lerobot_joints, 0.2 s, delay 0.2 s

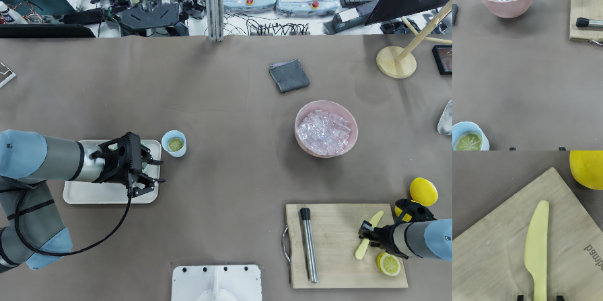R joints 11 -113 118 -51 97 120, 188 -460 32, 0 0 -100, -61 -80 0, 35. L joints -31 -104 -113 -130 -113 -359, 366 138 194, 11 -53 -84, -99 -16 -3, 45. Camera 198 -31 823, 34 -1 -94, -2 -100 0
{"right_j1.pos": 11.3, "right_j2.pos": -113.4, "right_j3.pos": 117.9, "right_j4.pos": -50.6, "right_j5.pos": 97.2, "right_j6.pos": 119.8, "right_grip.pos": 39, "left_j1.pos": -31.4, "left_j2.pos": -104.4, "left_j3.pos": -112.9, "left_j4.pos": -130.0, "left_j5.pos": -113.3, "left_j6.pos": -359.4, "left_grip.pos": 52}

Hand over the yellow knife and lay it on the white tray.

{"right_j1.pos": 11.2, "right_j2.pos": -113.4, "right_j3.pos": 117.9, "right_j4.pos": -50.6, "right_j5.pos": 97.2, "right_j6.pos": 119.9, "right_grip.pos": 0, "left_j1.pos": -31.4, "left_j2.pos": -104.4, "left_j3.pos": -112.9, "left_j4.pos": -130.0, "left_j5.pos": -113.3, "left_j6.pos": -359.4, "left_grip.pos": 51}
